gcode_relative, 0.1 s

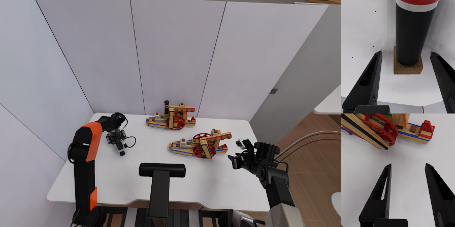R 239 -331 183, 68 18 -71, 26 -97 1, 40. L 394 310 20, 20 14 -97, -53 85 1, 59. Camera -100 -13 808, 70 -1 -72, 3 -100 4

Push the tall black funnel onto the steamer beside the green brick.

T1 G91 G1 X0.0 Y0.0 Z0.0 A0.0 B0.0 C0.0 S39.9
T2 G91 G1 X0.0 Y0.0 Z0.0 A0.0 B0.0 C0.0 S17.6
